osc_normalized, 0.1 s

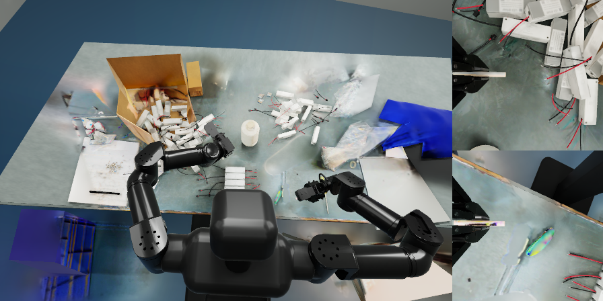R 266 -346 58, -8 20 -98, 93 37 1, 8. L 467 87 67, 16 13 -98, 62 -79 0, 7. Camera 37 37 1213, 36 1 -93, 5 -100 1

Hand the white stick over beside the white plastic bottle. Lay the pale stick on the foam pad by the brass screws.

[0.039, 0.063, 0.009, -0.005, -0.001, -0.025, 1.00, -0.035, 0.096, 0.037, 0.005, -0.002, 0.024, 1.00]
